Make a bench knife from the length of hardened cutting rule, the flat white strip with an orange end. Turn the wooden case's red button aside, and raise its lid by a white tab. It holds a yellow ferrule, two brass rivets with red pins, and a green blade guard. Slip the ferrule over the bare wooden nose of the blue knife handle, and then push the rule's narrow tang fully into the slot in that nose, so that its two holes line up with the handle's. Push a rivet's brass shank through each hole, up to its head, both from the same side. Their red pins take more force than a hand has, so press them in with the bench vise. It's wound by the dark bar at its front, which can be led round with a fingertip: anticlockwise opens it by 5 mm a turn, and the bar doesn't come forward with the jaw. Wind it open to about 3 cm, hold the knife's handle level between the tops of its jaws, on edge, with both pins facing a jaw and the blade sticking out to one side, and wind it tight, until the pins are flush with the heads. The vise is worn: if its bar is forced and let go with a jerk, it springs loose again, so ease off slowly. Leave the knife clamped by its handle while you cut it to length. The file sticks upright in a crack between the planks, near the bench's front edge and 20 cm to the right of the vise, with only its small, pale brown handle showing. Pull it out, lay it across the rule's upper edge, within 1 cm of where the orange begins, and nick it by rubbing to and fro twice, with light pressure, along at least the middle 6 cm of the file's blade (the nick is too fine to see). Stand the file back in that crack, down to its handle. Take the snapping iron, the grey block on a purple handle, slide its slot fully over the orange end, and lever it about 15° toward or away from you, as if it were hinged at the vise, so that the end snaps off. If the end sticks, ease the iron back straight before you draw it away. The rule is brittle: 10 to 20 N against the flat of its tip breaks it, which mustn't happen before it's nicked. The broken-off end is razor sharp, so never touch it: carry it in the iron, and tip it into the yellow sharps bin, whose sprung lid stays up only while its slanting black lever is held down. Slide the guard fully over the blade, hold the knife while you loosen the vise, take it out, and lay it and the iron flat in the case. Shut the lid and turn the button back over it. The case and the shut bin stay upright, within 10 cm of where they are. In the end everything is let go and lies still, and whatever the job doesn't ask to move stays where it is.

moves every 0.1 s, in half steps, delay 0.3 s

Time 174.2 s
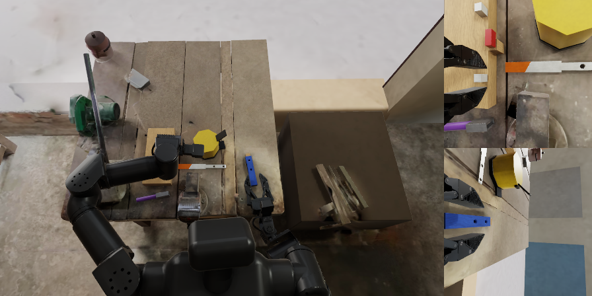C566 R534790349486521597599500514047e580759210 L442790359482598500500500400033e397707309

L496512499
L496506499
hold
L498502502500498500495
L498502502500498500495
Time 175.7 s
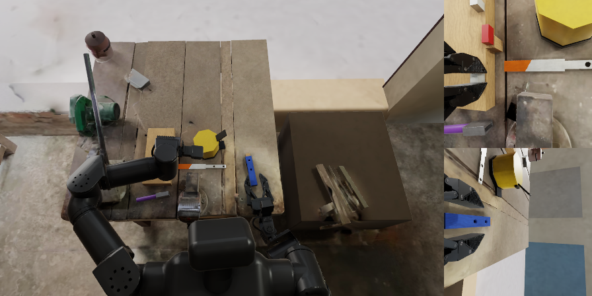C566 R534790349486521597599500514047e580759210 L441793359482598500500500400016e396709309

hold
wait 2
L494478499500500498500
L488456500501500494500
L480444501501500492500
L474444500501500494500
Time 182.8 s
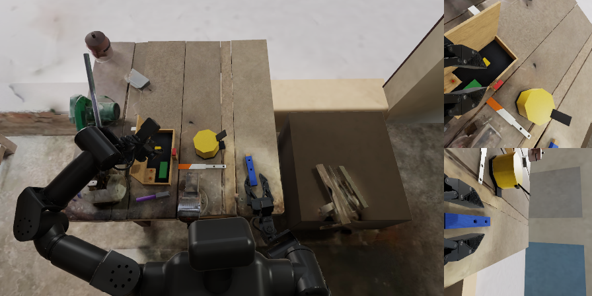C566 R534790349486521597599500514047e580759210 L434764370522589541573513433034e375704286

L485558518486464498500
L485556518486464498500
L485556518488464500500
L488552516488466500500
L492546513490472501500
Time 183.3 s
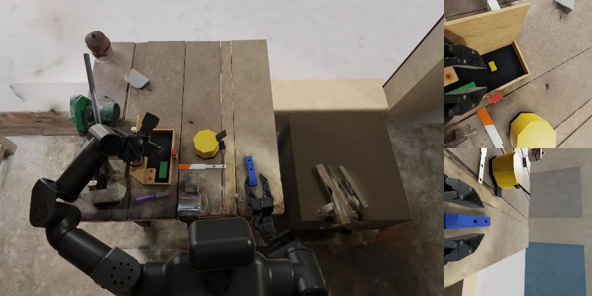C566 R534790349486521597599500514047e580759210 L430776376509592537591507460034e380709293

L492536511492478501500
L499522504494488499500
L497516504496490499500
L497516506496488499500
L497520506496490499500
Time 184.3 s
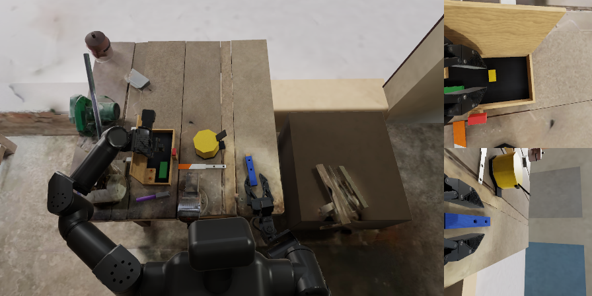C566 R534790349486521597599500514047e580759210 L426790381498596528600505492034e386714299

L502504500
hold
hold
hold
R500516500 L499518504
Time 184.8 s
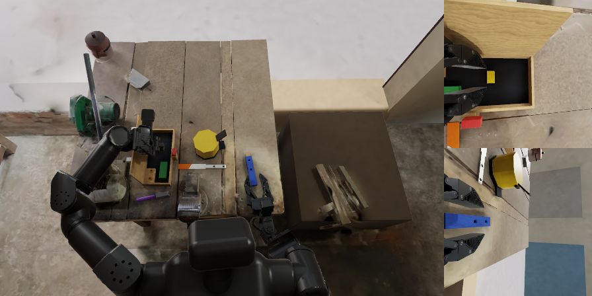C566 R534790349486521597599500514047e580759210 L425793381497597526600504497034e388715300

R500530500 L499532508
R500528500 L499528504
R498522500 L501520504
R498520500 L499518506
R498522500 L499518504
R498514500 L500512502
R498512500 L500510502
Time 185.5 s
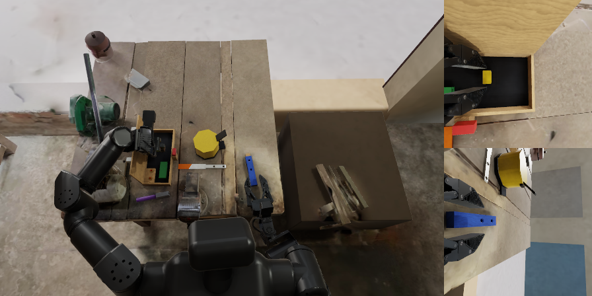C566 R534795349487521597599500514047e579760211 L425798383497597526600504497034e389717301

R498512500 L500512502
R498514500 L500514502
R498514502e507502509 L499514504
R498510502e507502509 L500510502
R498504500 L500504500
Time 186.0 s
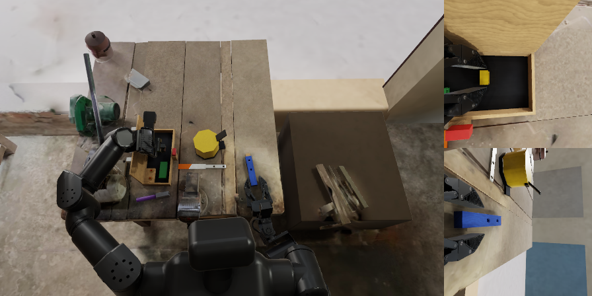C566 R535799349487521597599500514047e578760212 L425801384497597526600504498034e390718302

hold
hold
R498500500500500500460 L500500500500500500466
R498500500500500500460 L500500500500500500466
R500500500500500500464 L500500500500500500475
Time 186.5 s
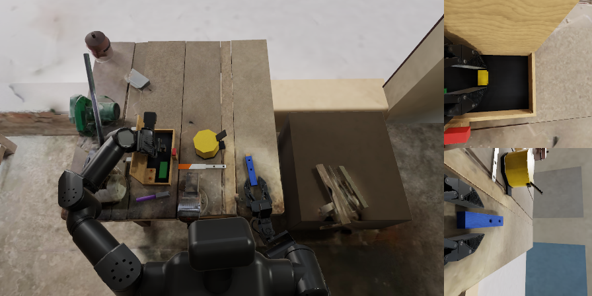C566 R534801349486521597599500514047e579761213 L425802384496597525600504498034e391718302

R500500500500500500473 L500500500500500500475
R500500500500500500473 L500500500500500500475
R500500500500500500473
hold
hold
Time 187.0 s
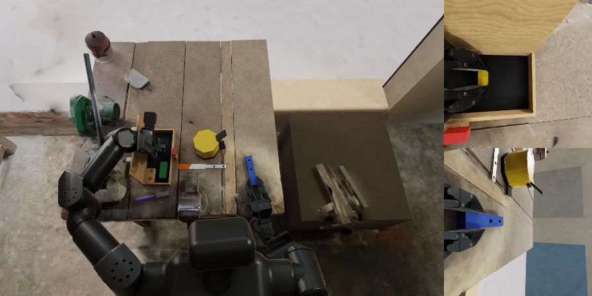C566 R534801349486521597599500514028e580760213 L425802384497597525600504498026e390718302

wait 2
R494464499500490500490 L509458495502506500490
R488428498500480500490 L517416490504512499490
R486430500504470501490 L524416489508526497490
R482458498504464501490 L521444483510534497490
R484474498504464499490 L520462474508538497490
R484472500504464499490 L518464474509538495490
R484472502504464501490 L520464472508538497490
R484472502504464501490 L520466468508538497490
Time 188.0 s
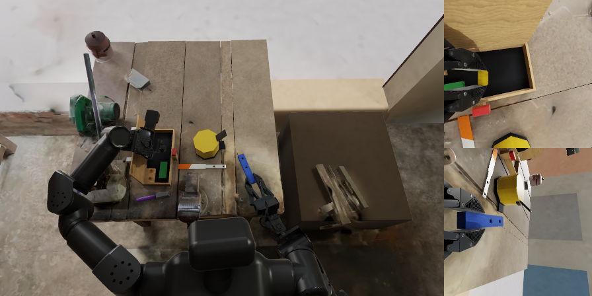C566 R529790348463520591593501537028e591755216 L430789380504596529597503477026e386713299

R482472502504462499490 L525468465506538499490
R482472502504462499490 L523470463504538501490
R480472501504464499490 L530470460502538500490
R476472501504464501490 L528472455502538500490
R472472498504464501490 L529474451502540502490
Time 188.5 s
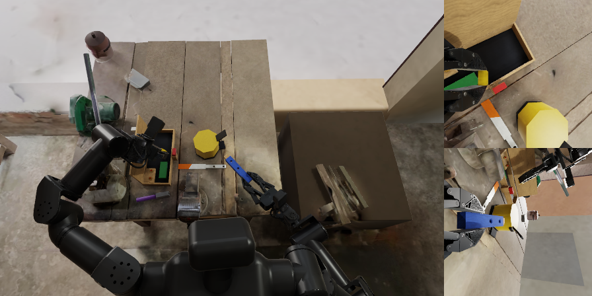C566 R523783347433518573574501567028e603751225 L436782371517594531583502445026e380710294

R468472496504464499490 L529476449499540504490
R465472493502462498490 L532478446499538504490
R463474493500462498490 L532480444499538506490e493468493
R461472493502464498490 L532482442497538508490e496464497
R457472490502464500490 L532478444497540508490
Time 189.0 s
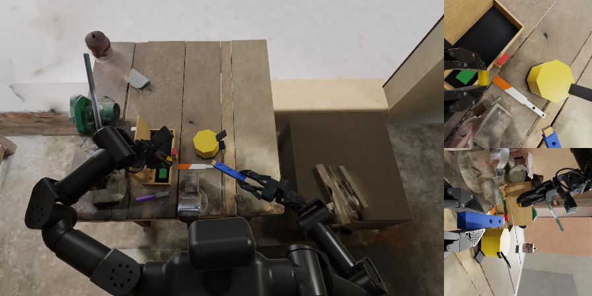C566 R515777344413516546546500589028e607750239 L444776359526594522559503419026e378706291

R457474490500466500490 L531480450499536506490
R461476493500472498490 L528486455499530506490
R467478493502478498490 L523488463497524504490
R480488497500488500490 L515492480500514502490
R484492498500490500490 L510494485500512502490
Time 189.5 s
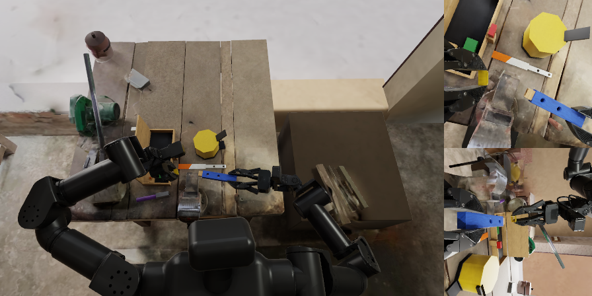C566 R505772340403518515515500599028e606752254 L452772344526596510529502404026e377699291

R483492494500486500490 L511494481500514502490e504478503
R483490494500488500490 L513494482500512502490e504476503
R486492496500492500490 L508492487499510504490
R486494496500492500490 L508494489500510502490
R486496496500492500490 L508496487500508502490
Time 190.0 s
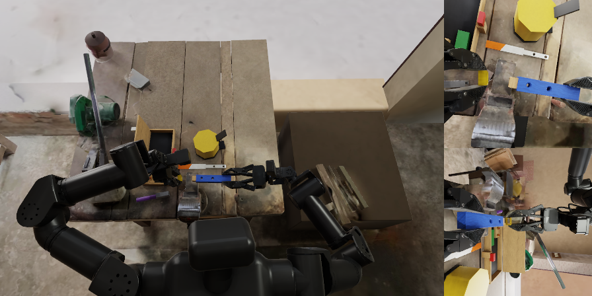C566 R500769338402518502502499600028e604753261 L455771338526597505516500401026e378696291

R486494496500492500490 L508496487500508502490
R488494496500492498490 L510496485500510502490
R492496499 L505496493
L503498496
hold
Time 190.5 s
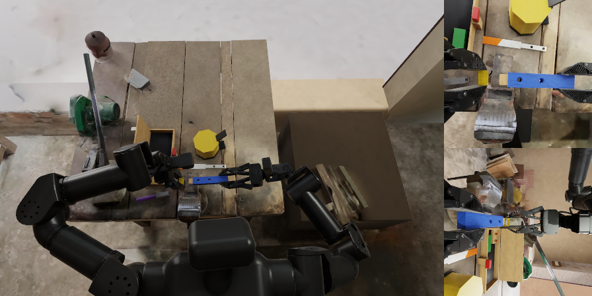C566 R496768337402519495495500600028e602753265 L457770335524597502509500400026e379694292

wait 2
L506500499
L512500502
L514498500500500502490
L512498502
L516500502
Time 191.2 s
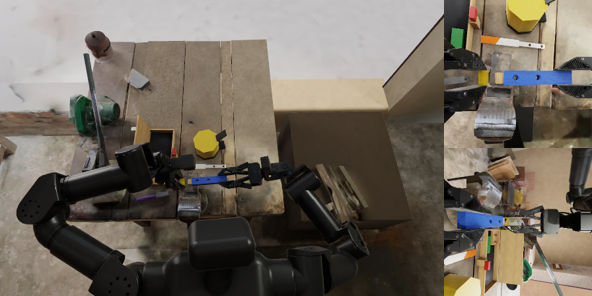C566 R496767337402519494494499600028e601753266 L459769334524597502507500400026e380693293

L514500502e514486514
L514500502e514482514
L511498506
L514498504
L514500502
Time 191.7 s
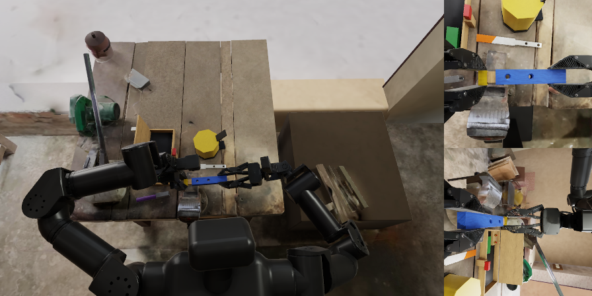C566 R496767337402519494493499600028e601753266 L462770334523597501507500400026e383692297

L514500502
L514500502e515482512
L512500502e513478510
L508496503
L506496501
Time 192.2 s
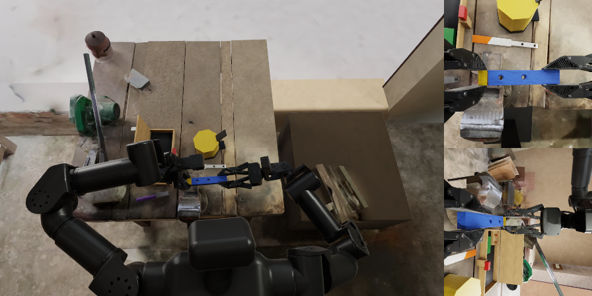C566 R496767337402520494493500600028e601753266 L465770335523597502507500400026e385691299

L506496501
L506496501
L506498501
L506498501
L500500500
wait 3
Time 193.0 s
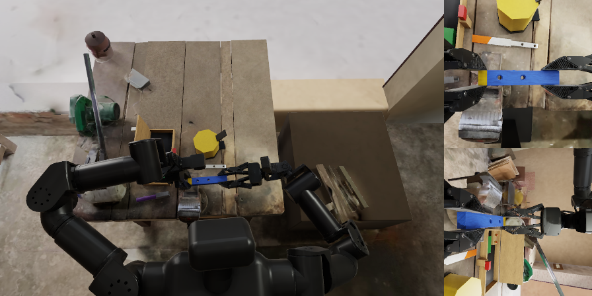C566 R496767337402520494494500600028e601753266 L466770335522598502507500400026e386689300

hold
L500500500500500502514
L500500500500500502511
L500500500500500500509
hold
hold
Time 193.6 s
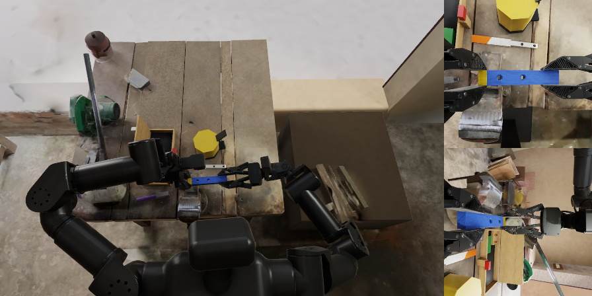C566 R496767337402519494494499600028e601753266 L466770335522597501507500400030e386688300

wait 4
L484466516501498504500
L467432534505498507500
L480436562511498510500
L492460572511496512500
L502476559507498511500
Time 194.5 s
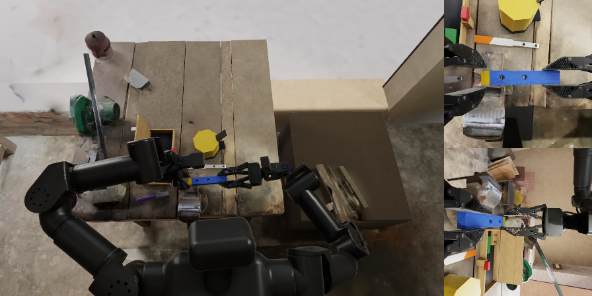C566 R496767337402519494493499600028e601753266 L464766336521598501507500400036e387687300

L506510547503502510500
L508544542499504510500e540494532
L510562534495504509500e542502534
L506564531497502510500
L509568523497504508500
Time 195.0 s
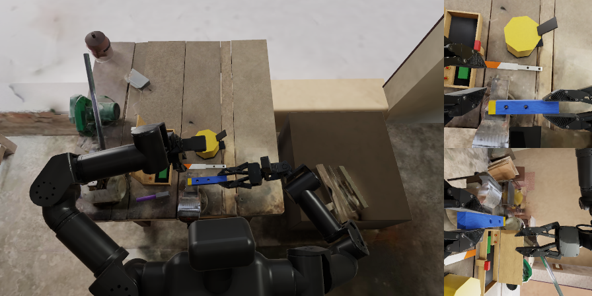C566 R496767337402519494493499600028e601753266 L462760351512599508507507400036e393680304

L512572518495504505500
L510574517493504505500
L510574517495504507500
L508568513495504507500
L507544507495504503500
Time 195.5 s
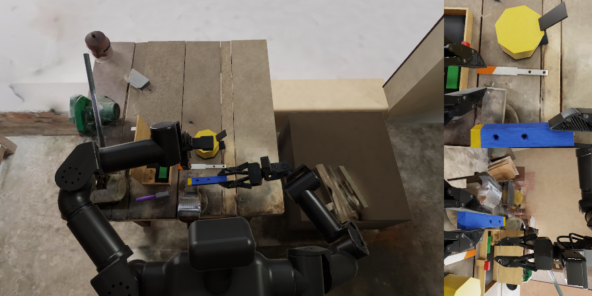C566 R496767337402519494493499600028e601753266 L464776359506600505503505400036e402684311

L505536507
L505534511497502504500
L505536507
L505528505e513522508
L503522505
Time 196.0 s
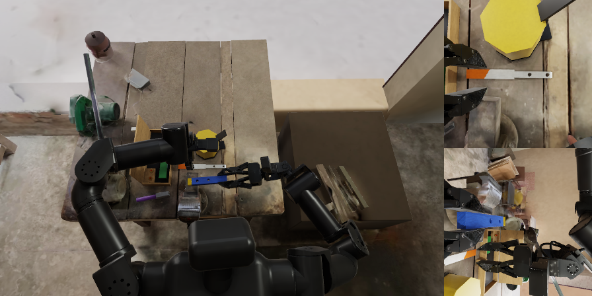C566 R496767337402519494493499600028e601753266 L466789363502600502500502400036e409690316

L504520501498500502500
L504516503
L504516503
L503516505498502502500
L504516503
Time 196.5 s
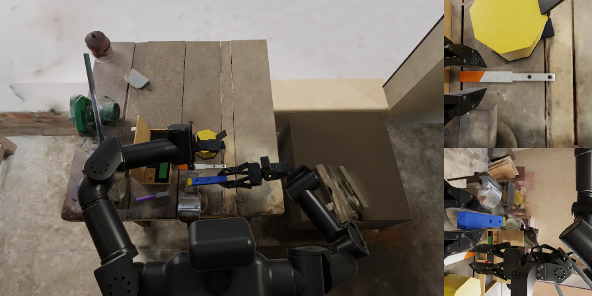C566 R496767337402519494493499600028e601753266 L467795364500600501500501400036e412694318

L502510500
L500504500
hold
hold
hold
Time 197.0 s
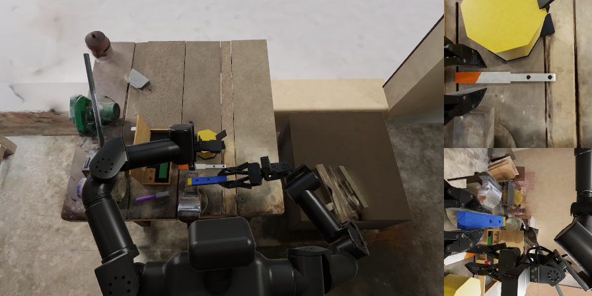C566 R496767337402519494493499600028e601753266 L467797365499600500499500400036e414695318

hold
hold
hold
L500502500500500500495
L500500500500500500495
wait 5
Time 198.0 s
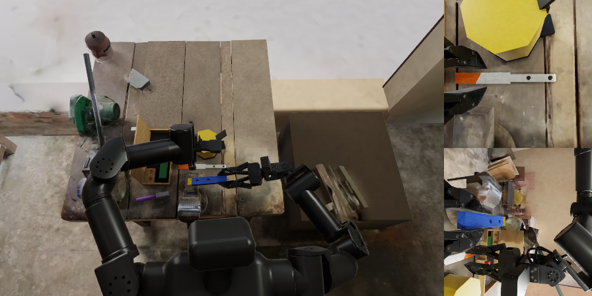C566 R496767337402519494493499600028e601753266 L467798365499600500499500400032e414695318

L502506498
L502512498
L502516498
L502516500
L504516501
L502516498
L502516498
L502514500
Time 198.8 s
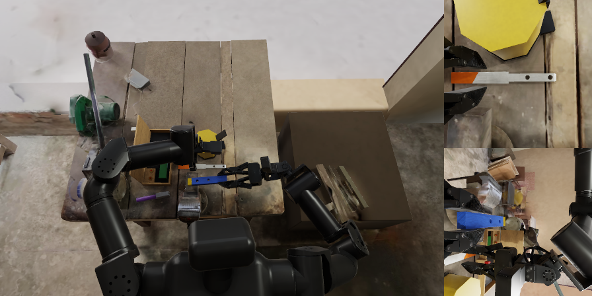C566 R496767337402519494493499600028e601753266 L468800365499600500499500400032e414697319

L502512500
L500512500
L500512500
L500510500
L500508500
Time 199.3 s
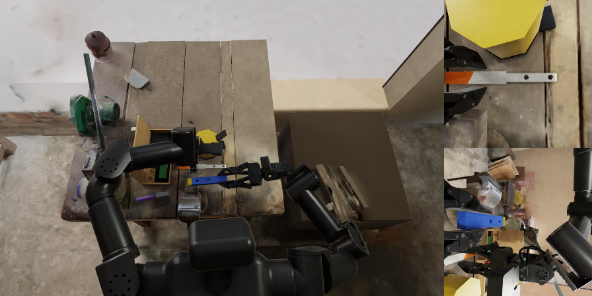C566 R496767337402519494493499600028e601753266 L468803364499600500499500400032e415699319

L500506500
L500508500
L500500500
L500500500
hold
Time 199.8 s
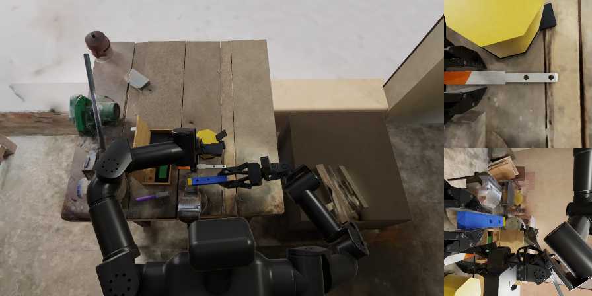C566 R496767337402519494493499600028e601753266 L468805364499600500499500400032e416700319

hold
L500500500
L500498500
L500498500500500500469
L500498500500500500469
L500500498500500500478
L500500498500500500478
L500500498500500500478
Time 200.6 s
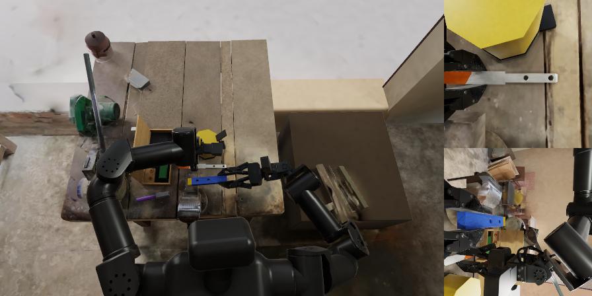C566 R496767337402519494493499600028e601753266 L468805365499600501499501400023e415699319

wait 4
L497452494
L493406489
L477384489503498494490
L459390476503496490490
L444396466504494488490
L446396464504494488490e412464438
L444398464503494490490e416470432
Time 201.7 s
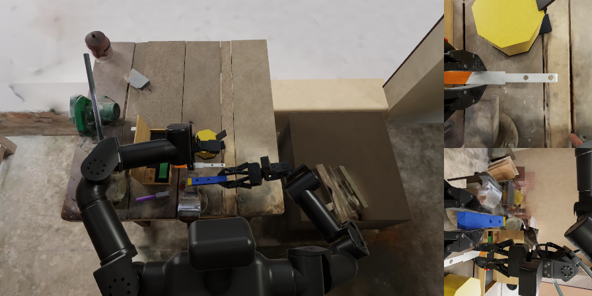C566 R496767337402519494493499600028e601753266 L465789360501600499499499400023e409690315

L446402464503494490490
L435416459503494492490
L424426453503494496490
L427466458504496503490
L436498467503496506490
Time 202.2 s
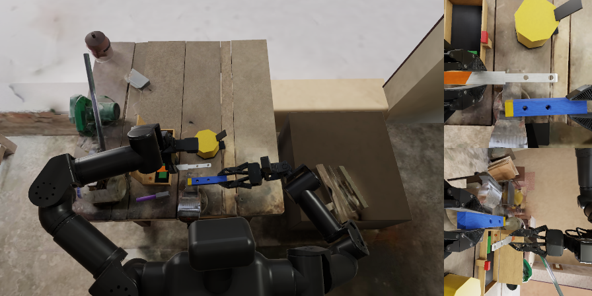C566 R496767337402519494493499600028e601753266 L451765348509600499504499400023e388681300

L443516462499498508490
L461510477
L472514482501500504490
L476520487501500506490
L478522485499500506490
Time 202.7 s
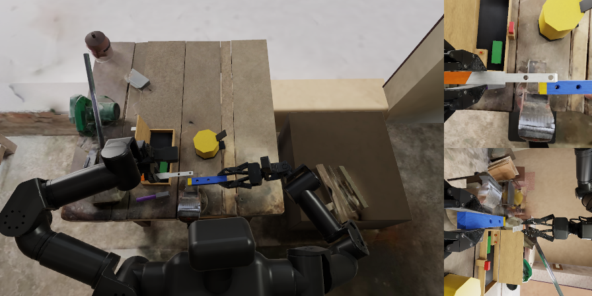C566 R496767337402519494493499600028e601753266 L435761338506600500506499400023e376681284

L481518491501500506490
L483514492
L487512494
L489510494500500502490
L491508495
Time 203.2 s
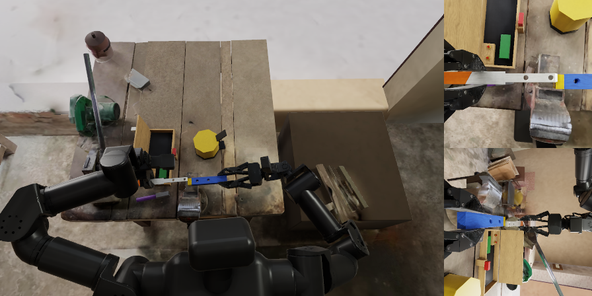C566 R496767337402519494493499600028e601753266 L429765334501600500506500400023e374683281

L491508495499500504490
L490508497
L494506499
hold
hold
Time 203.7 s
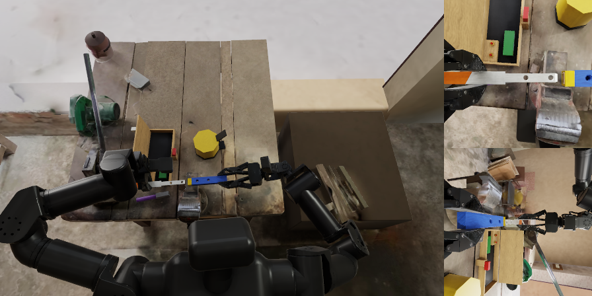C566 R496767337402519494493499600028e601753266 L427768332499600500507500400023e373684280

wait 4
L506498499
L510498499
L514498498
L512498498502500502490
L514500500
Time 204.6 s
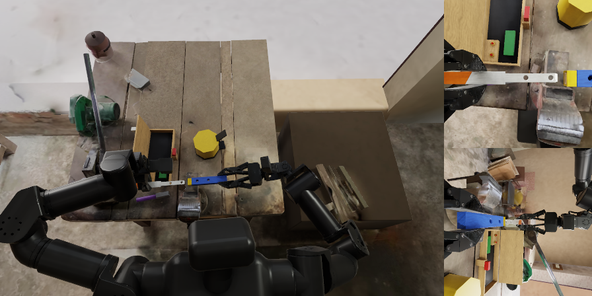C566 R496767337402519494493499600028e601753266 L427768332499600500507500400023e373684280

L516500498
L516502498
L514502500
L514502500
L514500500
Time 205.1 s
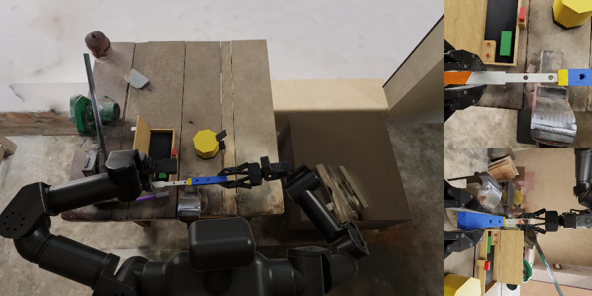C566 R496767337402519494493499600028e601753266 L430768332498600501507501400023e375683283

L514500500
L512502500e511486512
L514502500e513484512
L514498502
L516498502
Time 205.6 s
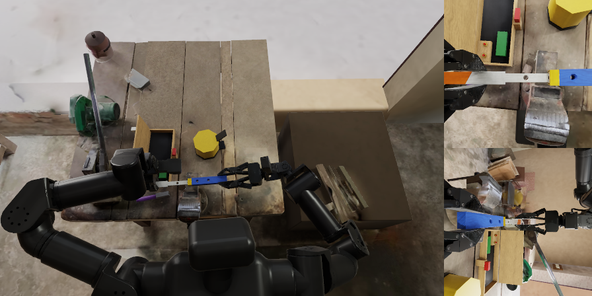C566 R496767337402519494493499600028e601753266 L434768332498600501507501400023e377682287

L514500500
L514502500
L514502500
L516502500e515482512
L514500500e515480510
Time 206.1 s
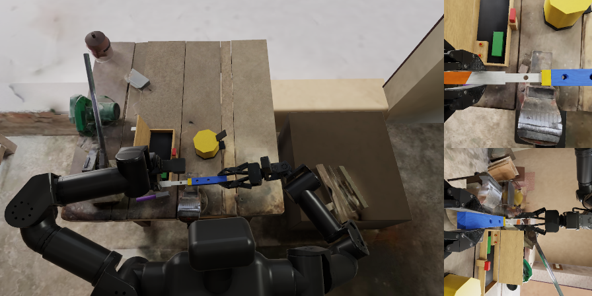C566 R496767337402519494493500600028e601753266 L437768333498600501507502400023e380680290

L512498502
L514500502
L516500500
L514500500
L514500500e515480508
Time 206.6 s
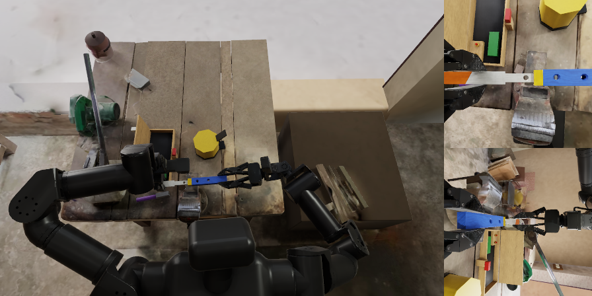C566 R496767337402519494493500600028e601753266 L440768333498600501506501400023e383678292

L516502500e517476508
L514498502
L512498502
L514500500
L516500500
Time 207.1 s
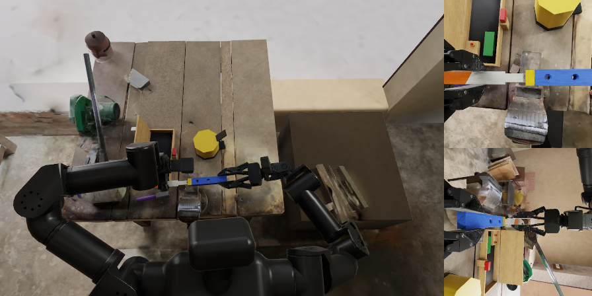C566 R496767337402519494493500600028e601753266 L444768333498600501507501400023e386675295

L516500500e517480508
L514502500e518476504
L512498502
L514498502
L516500500
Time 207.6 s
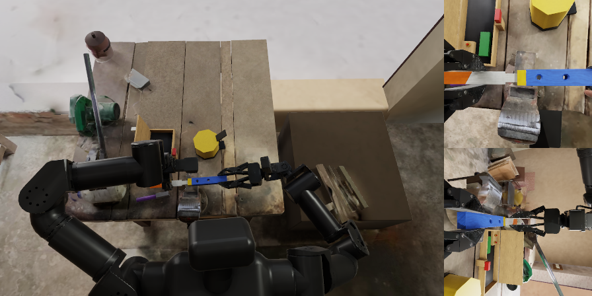C566 R496767337402519494493500600028e601753266 L447769333498600501507501400023e389674298

L514500500
L514500500e518480504
L514502500e520478505
L510498501
L510500501
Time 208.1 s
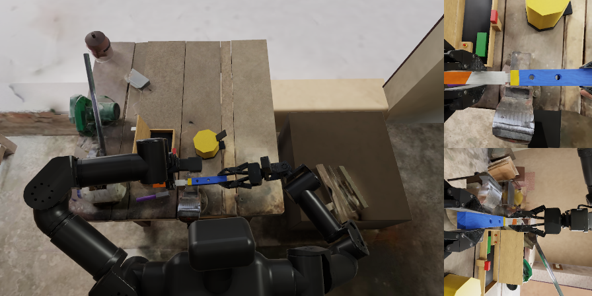C566 R496767337402519494493499600028e601753266 L451768334498600501507501400023e393671300

L512500500
L510500499
L504500501e506490499
L504500499e504490499
L504498499
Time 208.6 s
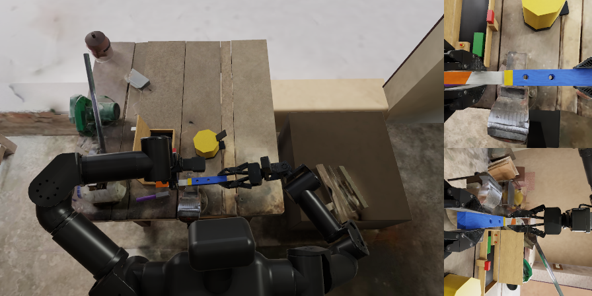C566 R496767337402519494493499600028e601753266 L453768334498600501507501400023e396669301

L504498499
L504500499
L504500499
hold
L504500499498500498514
L504500499498500498514
L504500501500500498512
L498500502500498500505
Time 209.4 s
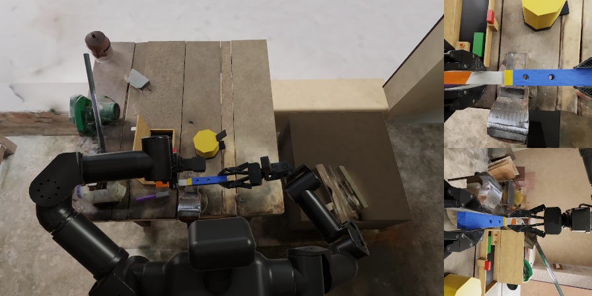C566 R496767337402520494493500600028e601753266 L453769334497600501507501400023e396668301

hold
hold
hold
hold
L493480509
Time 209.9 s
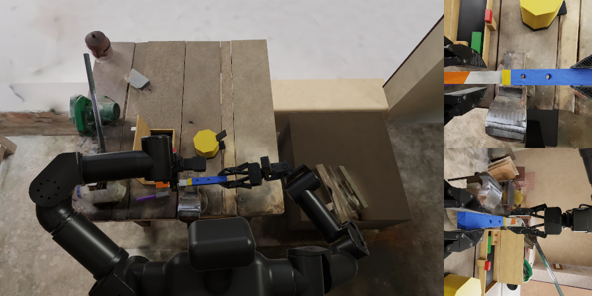C566 R496767337402520494493500600028e601753266 L454768334499600501507501400035e396667300

L487460518
L476462545504498501494
L466478560506496501494
L464488558504496501490
L459506549502500498493
L453524546500500498495
L453532536
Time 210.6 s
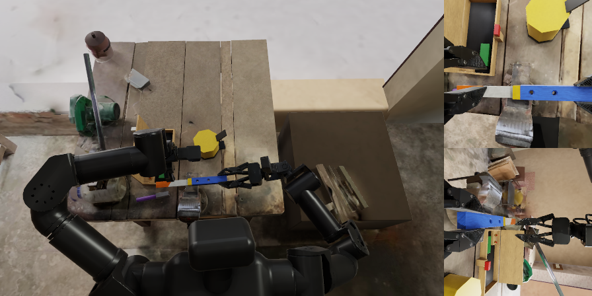C566 R496767337402519494493500600028e601753266 L449762342498600501508502400031e395666298

L456542528498502500500
L457554520498506498500
L456556514
L456558510498502498500
L460560509498506498500e476542497
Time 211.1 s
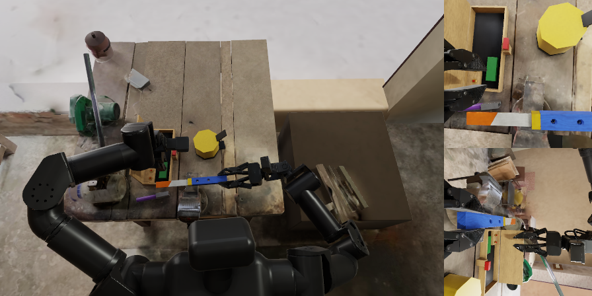C566 R496767337402519494493500600028e601753266 L439769353500600503505503400025e391670297

L463558505496504497500e478542497
L478538499
L480530499498502500500
L481528504
L480530501
